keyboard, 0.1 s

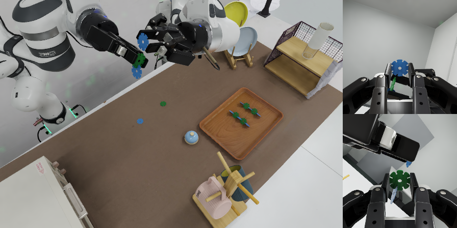R -73 321 349, 69 -5 -72, -51 -74 -44, 32. L -50 289 366, -66 -42 -62, -56 -28 78, 32. Camera 957, 0 83 55, 100 1 0

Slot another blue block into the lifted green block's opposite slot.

R> x32 L> x32
